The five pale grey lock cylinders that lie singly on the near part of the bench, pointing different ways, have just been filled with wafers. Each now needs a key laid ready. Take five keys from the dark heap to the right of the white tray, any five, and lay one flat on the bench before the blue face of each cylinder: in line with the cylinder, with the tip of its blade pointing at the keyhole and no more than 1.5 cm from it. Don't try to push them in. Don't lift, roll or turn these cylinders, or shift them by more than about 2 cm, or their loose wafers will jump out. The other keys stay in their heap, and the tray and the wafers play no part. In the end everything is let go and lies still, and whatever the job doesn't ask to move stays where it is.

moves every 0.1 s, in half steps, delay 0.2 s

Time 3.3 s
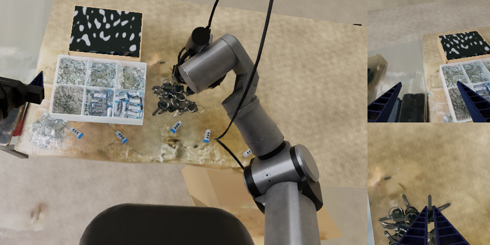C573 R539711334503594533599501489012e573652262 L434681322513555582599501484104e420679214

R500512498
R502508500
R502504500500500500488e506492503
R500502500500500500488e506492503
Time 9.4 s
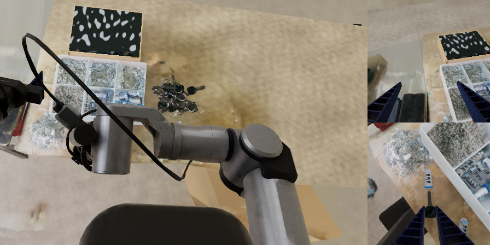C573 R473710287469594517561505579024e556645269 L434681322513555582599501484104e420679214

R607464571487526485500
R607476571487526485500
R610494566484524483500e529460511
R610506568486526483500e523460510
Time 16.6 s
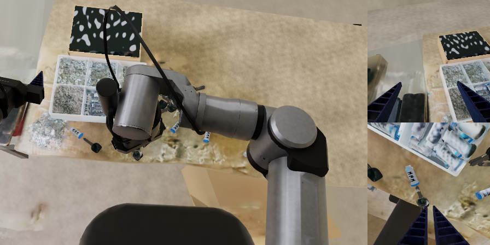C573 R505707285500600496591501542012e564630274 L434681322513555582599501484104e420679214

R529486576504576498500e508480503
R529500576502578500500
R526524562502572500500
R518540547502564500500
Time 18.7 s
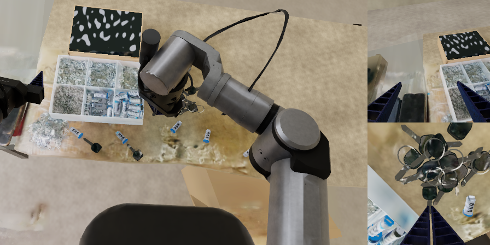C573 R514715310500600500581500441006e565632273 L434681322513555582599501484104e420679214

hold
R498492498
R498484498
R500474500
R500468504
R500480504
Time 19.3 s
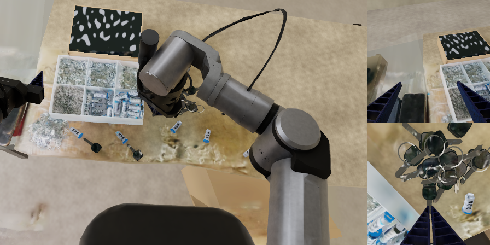C573 R514713309500600500582500442006e565632273 L434681322513555582599501484104e420679214

R500490504
R502496502
R502496502
R500496502
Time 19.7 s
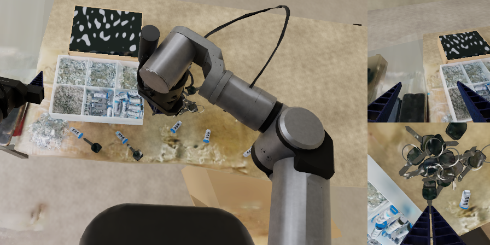C573 R514711309500600500582500442006e566630274 L434681322513555582599501484104e420679214

R500496502
R500496502
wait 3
R528492494498504500496
R555484485498508500496
R592486474498510500496
R611488464498512500496
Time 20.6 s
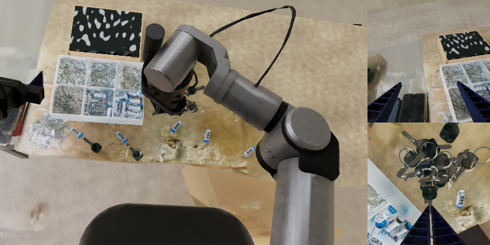C573 R518709309500600500580500440006e571629273 L434681322513555582599501484104e420679214

R625494461498514498496
R619498459496512500496
R619502459496512500496
R621502461498512500496e586496430
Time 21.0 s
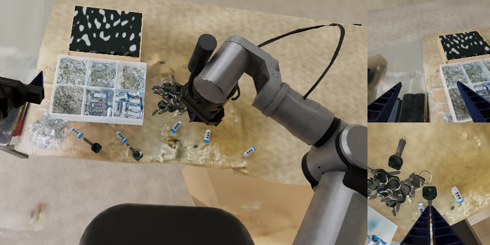C573 R545706301500600498573498431006e594626263 L434681322513555582599501484104e420679214

R621506461498512500496e578494425
R621510461498514500496
R609514464498514500496
R599518467498512500496
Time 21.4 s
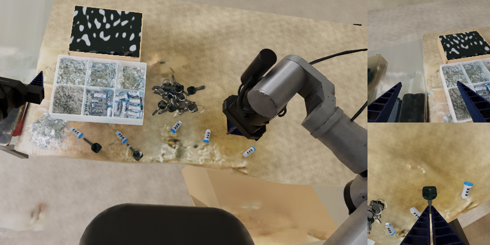C573 R568706295500600497567498426006e609624251 L434681322513555582599501484104e420679214

R572520476498508500496
R551520483498506498496
R521512492
R508504497
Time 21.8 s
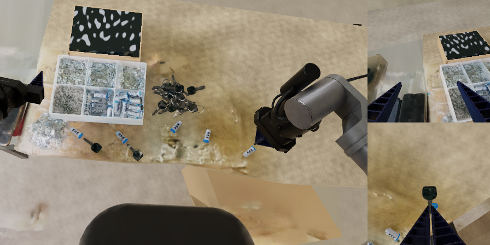C573 R586709290500600496561497421006e617620240 L434681322513555582599501484104e420679214

hold
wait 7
R500516498
R500528500500502500496
R502524500
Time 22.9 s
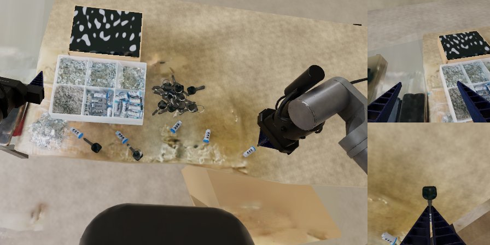C573 R588710289500600496561496421006e617620240 L434681322513555582599501484104e420679214

R500516500
R500508500
R500506500
R502502502500502500514
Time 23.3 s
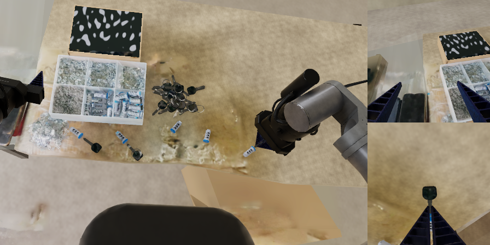C573 R588715289500600496560496420006e617622240 L434681322513555582599501484104e420679214

R502502500500500500513
R500502500500500500509
hold
hold
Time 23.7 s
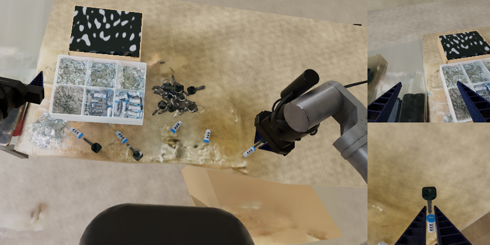C573 R588715289500600496560496420016e617622240 L434681322513555582599501484104e420679214

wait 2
R500488500
R500478500
R480472520502504500512
R457472538502506500512
R427474563502508500506
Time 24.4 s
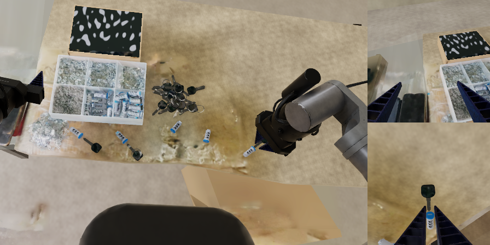C573 R587713289500600495559496419019e616622241 L434681322513555582599501484104e420679214

R413476578504512500500
R401482583504512502500
R405488581504512500500
R405494583504512500500
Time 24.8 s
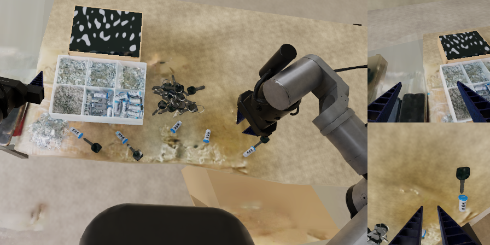C573 R572709302500600497553497415028e607625252 L434681322513555582599501484104e420679214

R405498583502514500500
R414504574502514498500
R424506567504512498500
R448510549502508500500
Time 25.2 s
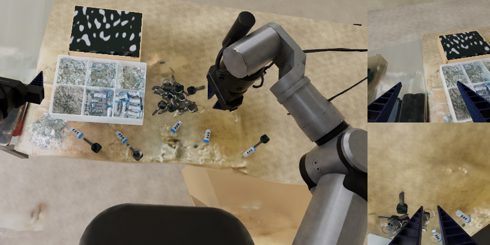C573 R551709318500600499544499410028e588629266 L434681322513555582599501484104e420679214

R467512535502506500500
R489508517
R495498507
R502496504
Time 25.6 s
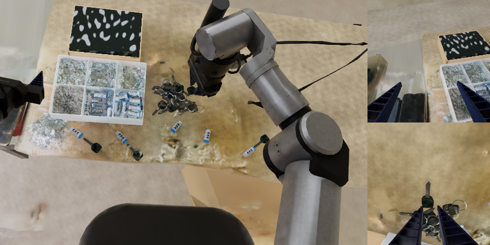C573 R541711327500600500539500408028e573630272 L434681322513555582599501484104e420679214

hold
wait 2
R500508502500504500500
R502518502500510500500
R500520500500508500500
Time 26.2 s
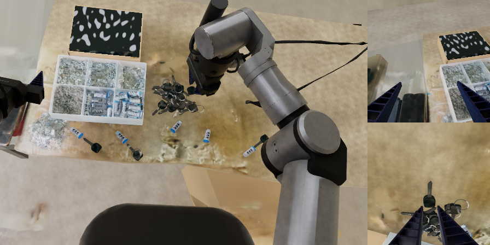C573 R540711328500600500539500408028e572630272 L434681322513555582599501484104e420679214

R502520498
R500514498
R502510498
R500504498498500500490
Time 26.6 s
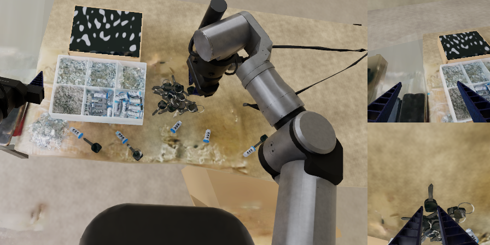C573 R540714328500600501535500406028e571631272 L434681322513555582599501484104e420679214

R500504498498500500490
R500502498500500500494
R500500498500500500495
R502500500500500500495
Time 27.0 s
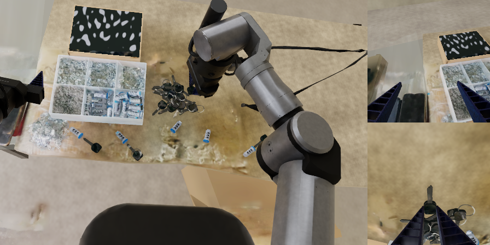C573 R540715328500600500535500406023e570632272 L434681322513555582599501484104e420679214

R502502500500500500495
R500494500500500500505
R500486500
R500478500
R498470502
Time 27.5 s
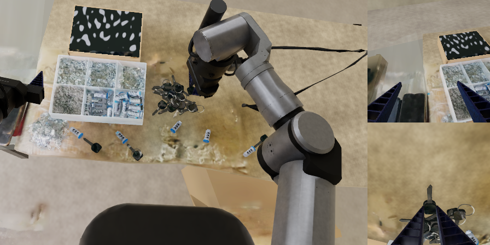C573 R541715328501600500535500406023e571631272 L434681322513555582599501484104e420679214

R496480502
R496492502
R496496500
R496496500
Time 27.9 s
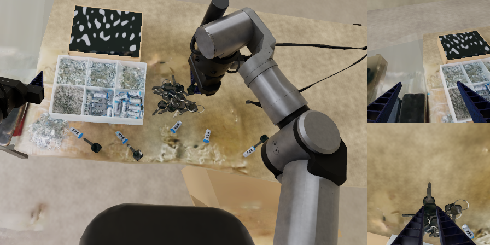C573 R541711328501600500535500406023e572630272 L434681322513555582599501484104e420679214

R498498500
R498498502
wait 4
R488490477498492500500
R474478454498482500500
R459480421498472500500
